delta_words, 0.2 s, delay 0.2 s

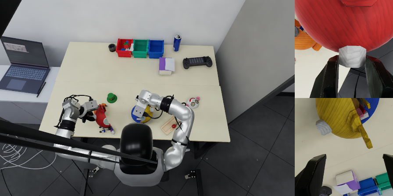R -31 852 420, -4 96 28, -89 -16 42, 64. L -318 885 348, 34 94 2, 38 -12 -92, 28. Camera 1058, -2 88 47, 100 2 0

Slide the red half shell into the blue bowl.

R right 2 up 1 away 3 tipnear 5 cw 6 tipleft 5 open 1 L right 46 up 1 away 25 tipaway 1 cw 8 tipleft 2 close 28
